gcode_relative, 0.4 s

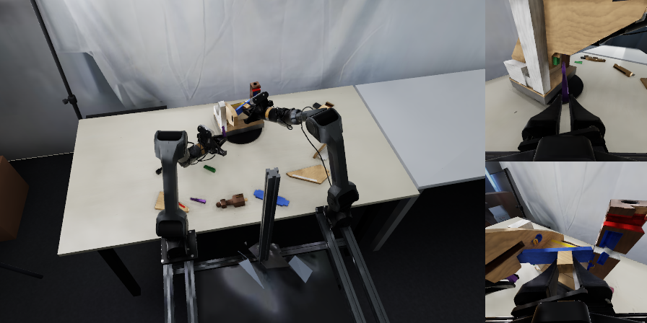R 511 -58 148, 75 55 -38, 59 -81 0, 22. L 435 64 69, 56 -79 -25, -81 -59 4, 10. Camera -560 166 1146, 62 -12 -78, -18 -98 0

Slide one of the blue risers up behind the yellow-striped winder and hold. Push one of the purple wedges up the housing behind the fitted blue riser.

T1 G91 G1 X0.0 Y0.0 Z0.0 A0.0 B0.0 C0.0 S9.4
T2 G91 G1 X14.3 Y-18.7 Z-4.6 A1.0 B-0.9 C0.7 S0.0
